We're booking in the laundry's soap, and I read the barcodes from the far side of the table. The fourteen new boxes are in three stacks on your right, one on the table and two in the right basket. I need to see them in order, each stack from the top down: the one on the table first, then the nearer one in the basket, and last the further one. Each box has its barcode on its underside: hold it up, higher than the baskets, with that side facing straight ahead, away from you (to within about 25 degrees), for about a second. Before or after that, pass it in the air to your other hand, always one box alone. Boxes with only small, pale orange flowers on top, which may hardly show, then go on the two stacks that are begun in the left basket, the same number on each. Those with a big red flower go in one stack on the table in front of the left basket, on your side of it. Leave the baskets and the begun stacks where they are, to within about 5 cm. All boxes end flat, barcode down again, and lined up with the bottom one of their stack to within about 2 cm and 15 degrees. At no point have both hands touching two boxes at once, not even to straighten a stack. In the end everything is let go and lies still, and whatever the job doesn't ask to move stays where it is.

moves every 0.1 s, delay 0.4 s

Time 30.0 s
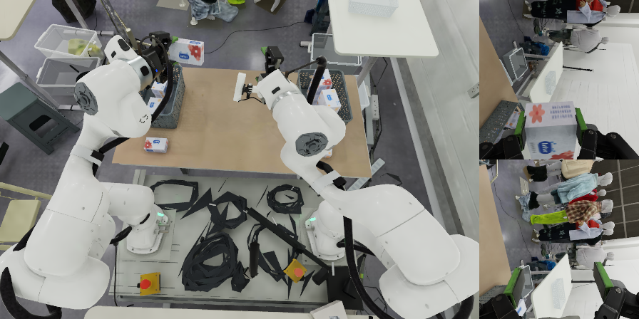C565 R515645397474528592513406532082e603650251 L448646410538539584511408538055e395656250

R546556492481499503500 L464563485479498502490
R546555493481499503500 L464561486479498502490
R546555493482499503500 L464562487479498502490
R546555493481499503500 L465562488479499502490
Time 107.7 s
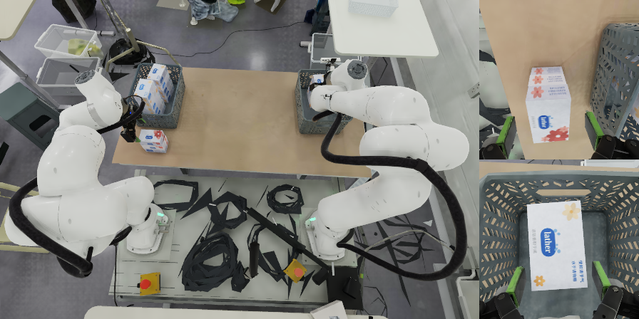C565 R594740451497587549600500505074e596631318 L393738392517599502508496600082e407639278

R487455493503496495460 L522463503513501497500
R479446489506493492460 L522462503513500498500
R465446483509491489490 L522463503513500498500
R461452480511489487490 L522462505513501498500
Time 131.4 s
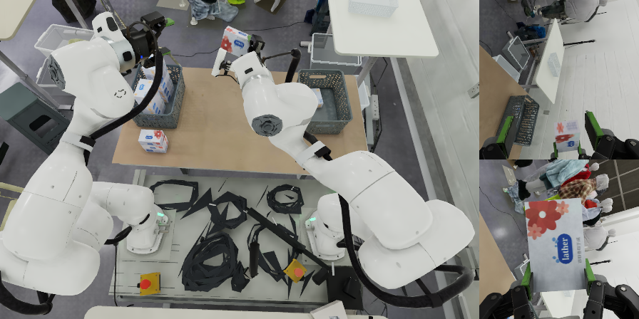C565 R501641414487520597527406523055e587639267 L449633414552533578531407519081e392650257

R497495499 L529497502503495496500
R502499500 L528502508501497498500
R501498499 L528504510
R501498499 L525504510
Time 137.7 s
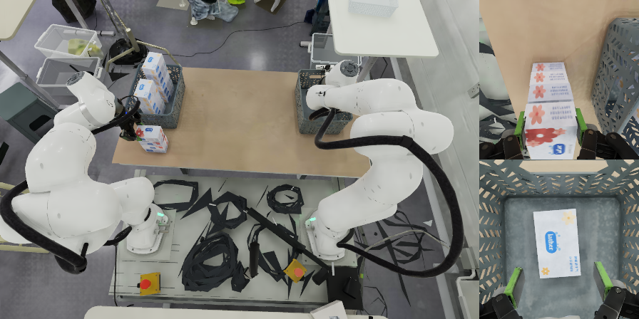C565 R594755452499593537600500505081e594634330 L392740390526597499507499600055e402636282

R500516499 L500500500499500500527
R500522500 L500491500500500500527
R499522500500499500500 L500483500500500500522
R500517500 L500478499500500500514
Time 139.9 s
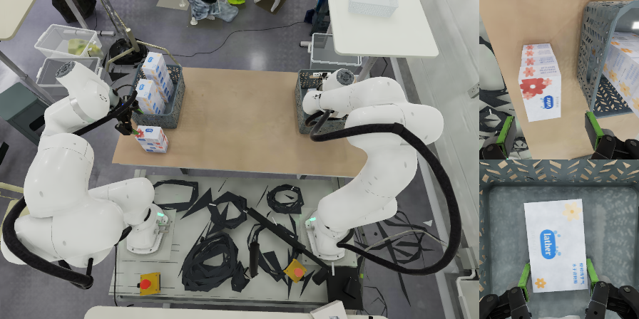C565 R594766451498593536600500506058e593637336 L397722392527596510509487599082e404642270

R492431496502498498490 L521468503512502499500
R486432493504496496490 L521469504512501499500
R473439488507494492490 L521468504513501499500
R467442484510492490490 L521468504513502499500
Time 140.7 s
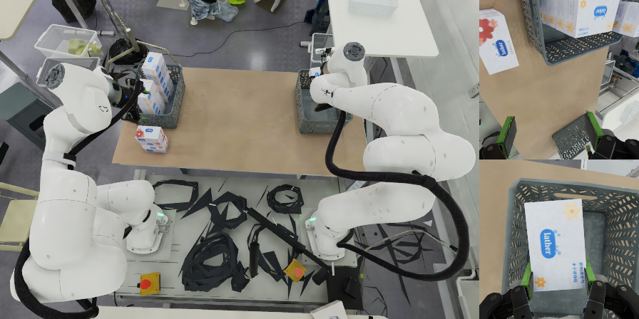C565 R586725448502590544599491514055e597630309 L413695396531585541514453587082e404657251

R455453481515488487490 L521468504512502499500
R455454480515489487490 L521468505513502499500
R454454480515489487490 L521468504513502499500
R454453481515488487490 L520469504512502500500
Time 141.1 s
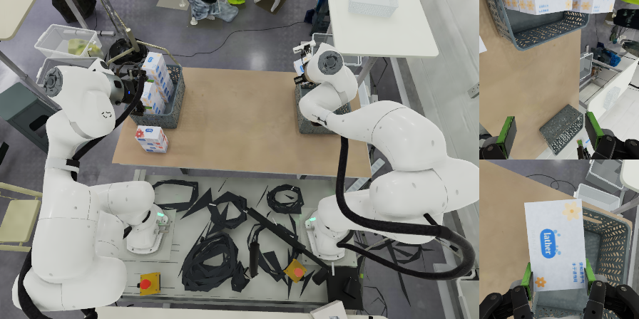C565 R566705440508578561591469528055e596631291 L421681398533577555515438577082e402662247

R453452481515488487490 L520468504512502500500
R453452481515488487490 L520467505512502499500
R453453481514489487490 L520468505513502499500
R454452481514489487490 L520468504513502500500
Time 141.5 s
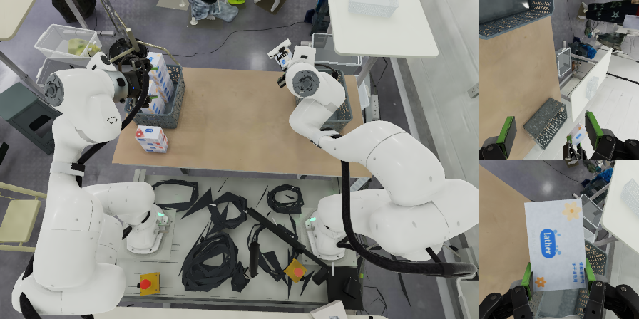C565 R549688433509564576579449534055e594633280 L429668400536566566516426565082e401665244

R453452481515488487490 L521468505512502500500
R453451481515487488490 L521468505512502499500
R452452481515487488490 L521468506512502499500
R452451482514488487490 L521468505513502499500
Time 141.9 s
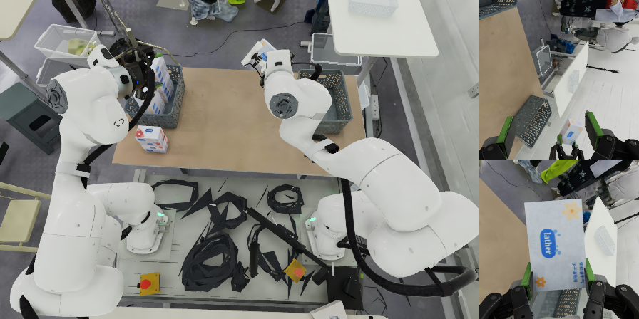C565 R526666424503543590557425534055e591637271 L437653402539551577517414549082e399665244

R454454482514489488490 L522469506512502500500e493488508
R456457484513489489490 L523471507512502500500e493485511
R468469490509491492490 L527477508509502500500
R478478494506494495490 L529482508508502500500
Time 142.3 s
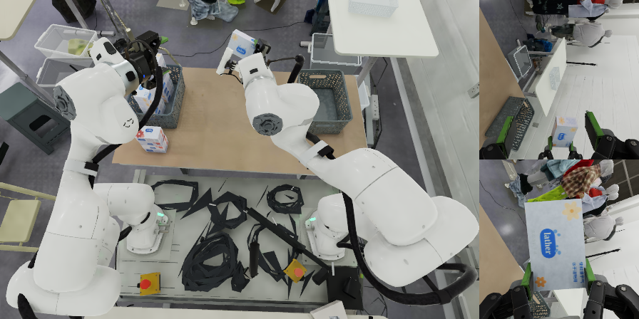C565 R508649416493526596537411527055e590638268 L445640403541538583516408534082e399664244

R491489498503498498490 L530491510506501500500
R496495499 L531496511504500500500
L530503510
R500498500 L529503510
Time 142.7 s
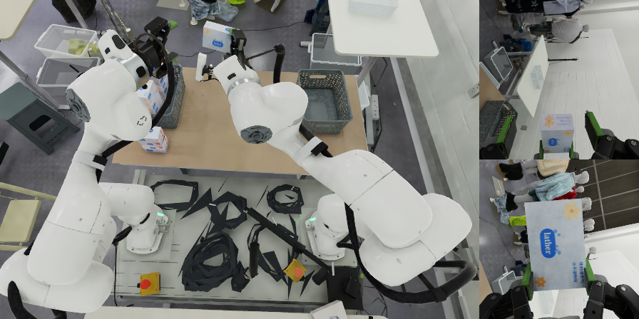C565 R491632409481511598519403515055e587638269 L454628405544524587516403518082e396659248

R500497500 L525505509
R500497500 L522505509
R500498500 L512502505
L504501502
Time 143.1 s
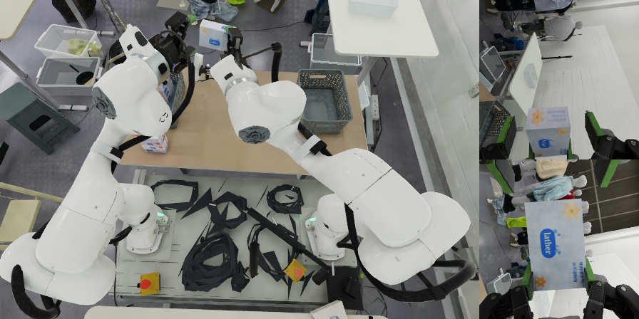C565 R488630409480509598516402513055e586638269 L468626409545519587517402513082e400653255

hold
hold
hold
L499501499500500500460
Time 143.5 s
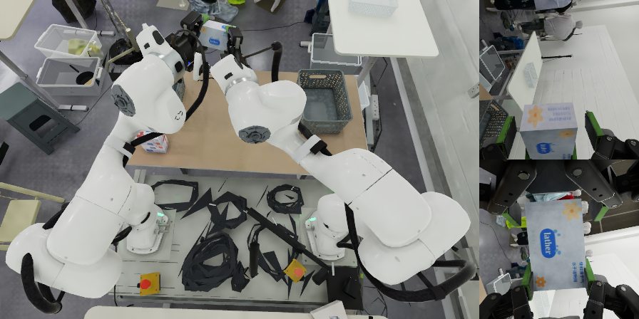C565 R488630409480509598517402512055e586638269 L475628412545519587516402513082e404650258

L499501498500500500460
L499501498500500500460
L500500499500500500460
L500500500500500500460
L500500501500500500460
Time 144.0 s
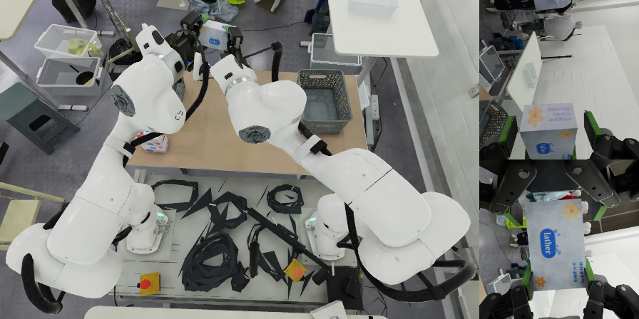C565 R488630409480509598517402512055e586638269 L475627412545519588516402513079e404650258

L500500501500500500460
R499500499500499500527 L500500500500500500460
R499500499500499500527
R510501493500499500527 L487498502
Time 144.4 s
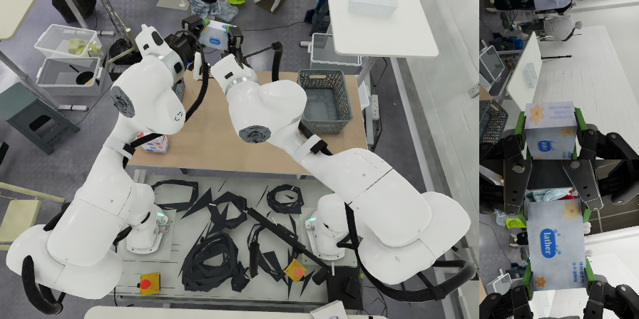C565 R489629409480509598517402512055e586638269 L475628411545519588516402513055e404651257

R522502488500501500520 L474497505
R534504481500501500511 L455505510496505505490
R536505479 L447514512492511509490
R539506480 L448528515487516514490
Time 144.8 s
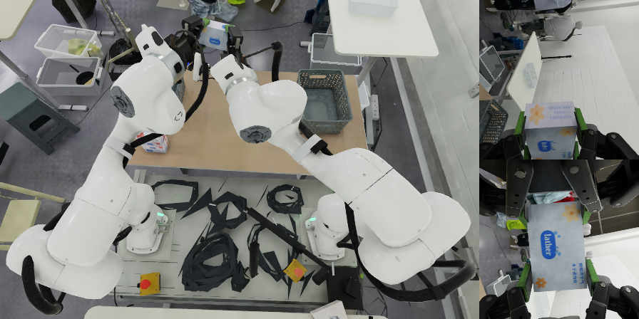C565 R488629408479509597517402512066e587638268 L474628411544519588516402513055e403650258

R538505480 L458537516485519518490
R531505483 L465542516483520520490
R524504486 L462538518484520519490
R513503495 L462538517484520519490
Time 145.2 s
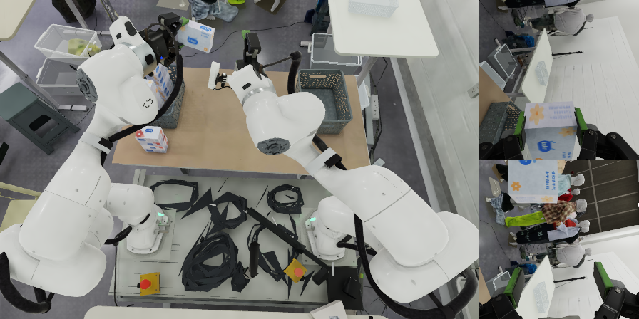C565 R501630401480508598517402512082e594643259 L456632416550530581527405518055e393648260

R505501499 L464539517484520519490
L463539517483519520490
L462539518483519520490
L461538517483519520490
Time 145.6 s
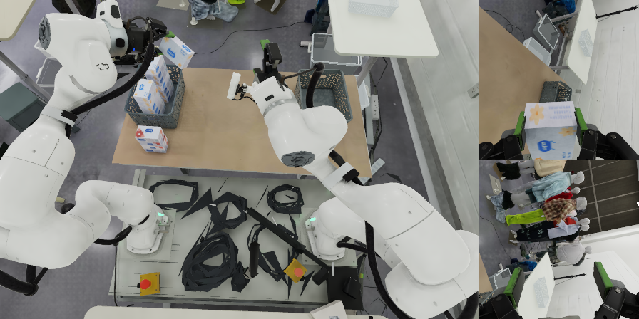C565 R512631395480508598517402512082e603648252 L439651423556561555558423526055e386639274

L462538517483519519490
L460538517484519519490
L460538518484519520490
L460541517484519520490
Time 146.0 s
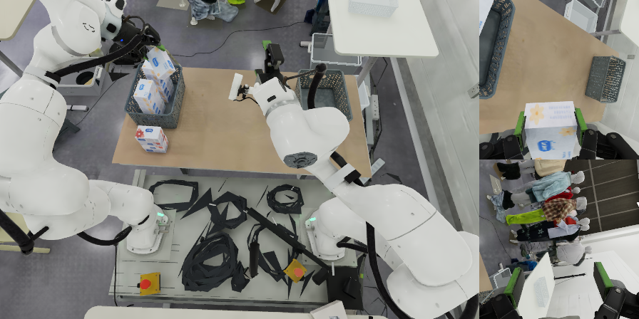C565 R512632394479508598517402512082e604649252 L424669430546586522584450520055e386632297

L461544517484519520490
L468548515487515516490
L476547512490511513490
L488534504495506506490
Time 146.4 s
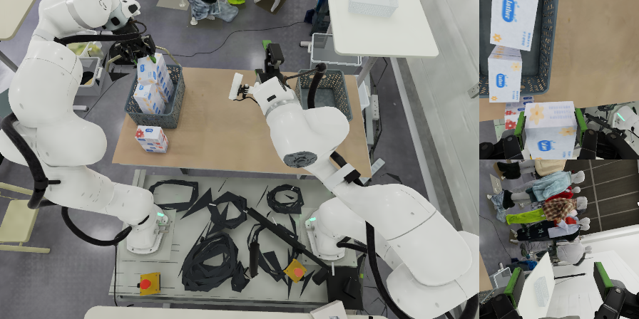C565 R512632395480509598517402512082e604649252 L407687437521597490598479502055e390632324

L494522501499502502490
L498513499
L498512498
L500507499
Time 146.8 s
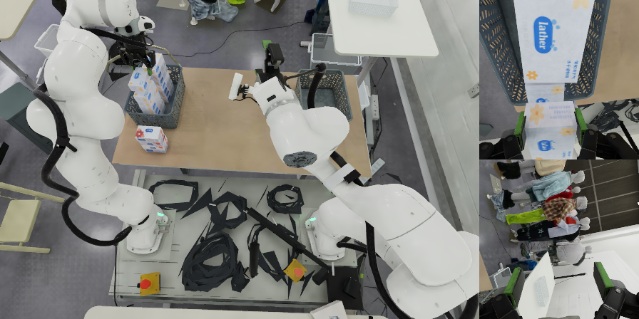C565 R512632395480509598517402512082e604649252 L396707442497596471599498484055e394637343

L500502500
L500498500
hold
hold
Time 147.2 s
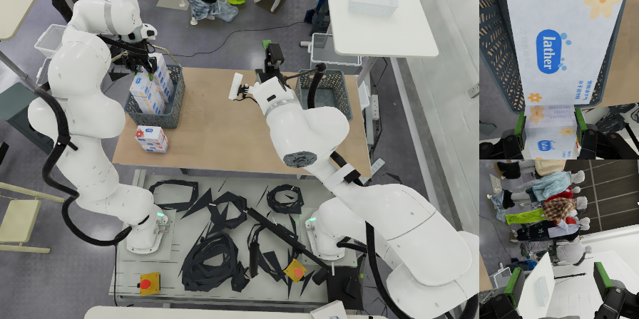C565 R512632395480509598517402512082e604649252 L395714442496596471599499483055e394637344

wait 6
L499500500500500501526
L500499500500500501526
L500488500502500500526
L500476500504500499521
L505460495509500498513
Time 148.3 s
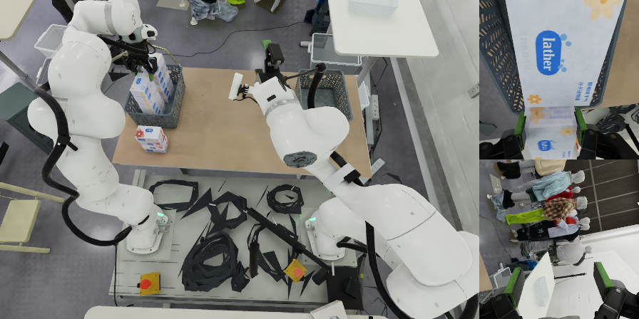C565 R512632395480509598517402512082e604649252 L395714442496596471599499483055e394637343

L511455491513500497505
L522457484519500497500
L527464479522500497500
L529469477523500497500
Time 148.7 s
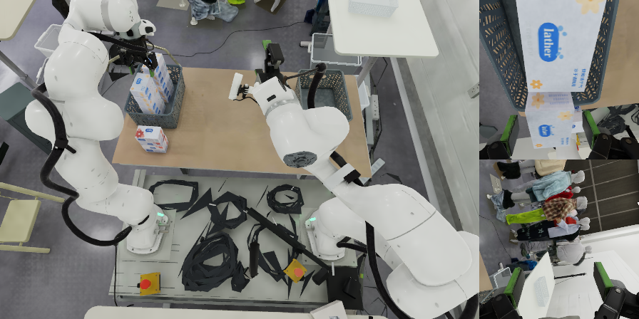C565 R512632395480509598517402512082e604649252 L395709443496597474599500483076e394637342

L526469478522499497500
L519477485516499497500
L514486490511500498500
L506497499505500499500
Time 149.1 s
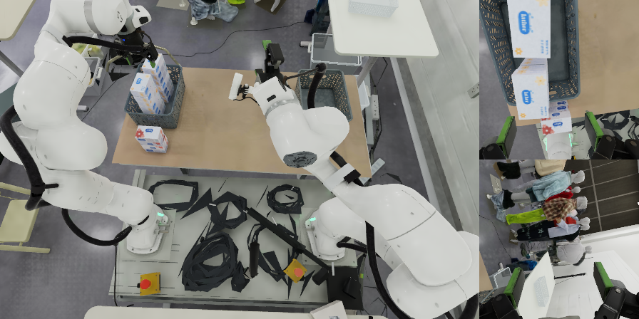C565 R512632395480509598517402512082e604649252 L403690437501600499599499483081e391631320

L502500501
L500502501
L499501502
hold
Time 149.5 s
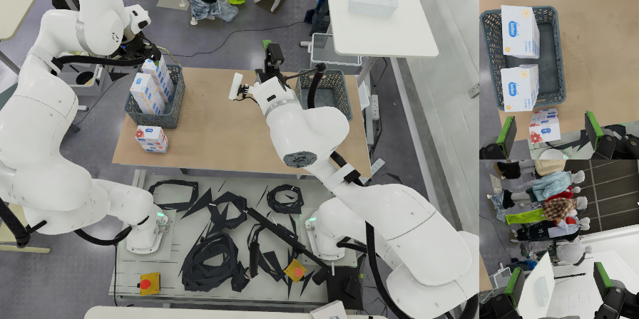C565 R512632395480509598517402512082e604649252 L412678430505597524599499483081e387631297

hold
hold
hold
hold
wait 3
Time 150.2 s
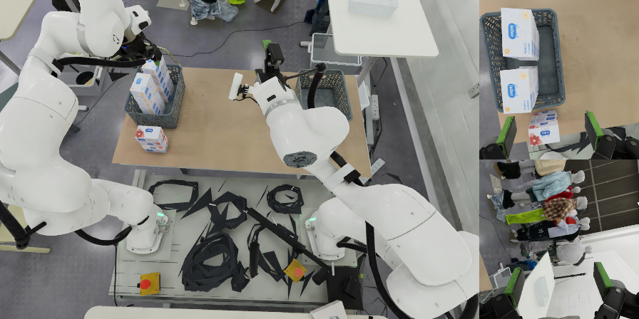C565 R512632395480509598517402512082e604649252 L412679430505597525599499484081e387631297

hold
hold
hold
hold
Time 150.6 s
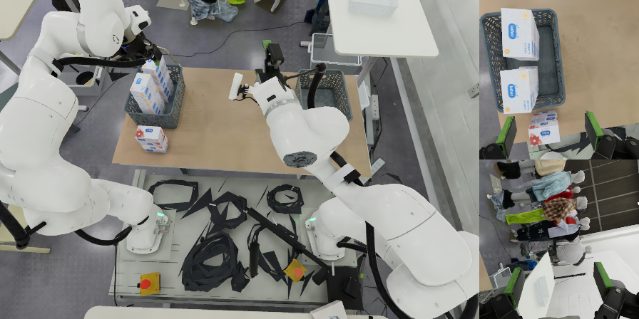C565 R512632395480509598517402512082e604649252 L412679430505597525599499484081e387631297

hold
hold
hold
hold
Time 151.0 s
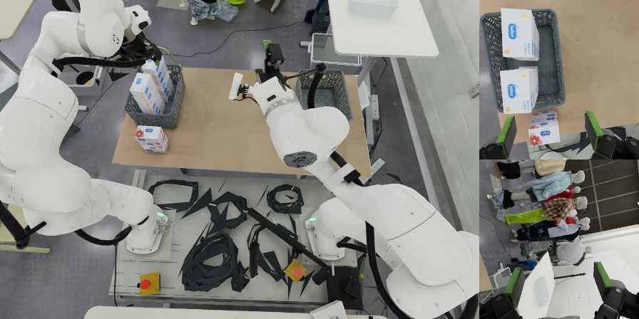C565 R512632395480509598517402512082e604649252 L412679430505597525599499484081e387631297

done
